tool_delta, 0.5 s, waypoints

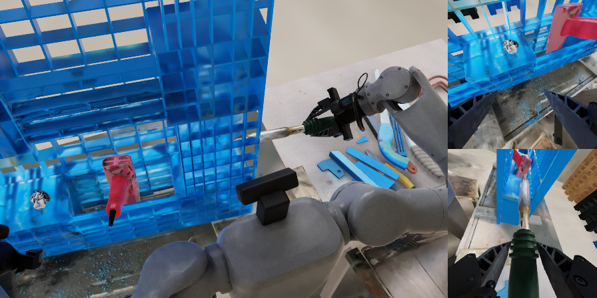R 233 999 775, -74 68 5, -24 -32 92, 43. L -454 1017 433, 8 81 58, 99 1 -15, 83. Camera 1276, 0 82 58, 100 0 0

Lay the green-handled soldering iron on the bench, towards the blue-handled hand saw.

R456482477495492499457
